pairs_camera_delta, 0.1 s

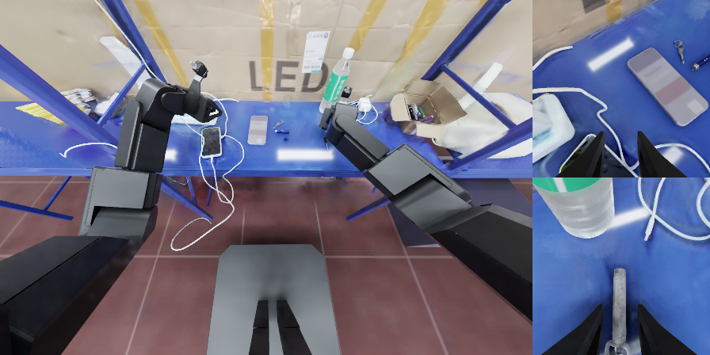R 267 -215 608, 23 -16 96, 94 30 -17, 29. L -168 -224 500, 46 -18 87, 79 54 -30, 28. Base. Camera 446, 0 -49 -87

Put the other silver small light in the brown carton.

R: position x=+1 y=+3 z=+5 rotation rx=-0.1 ry=+0.0 rz=+0.0 grip=+1 | L: position x=+0 y=+0 z=+0 grip=+1 | base forward=+0 left=+0 turn_left=+0.0
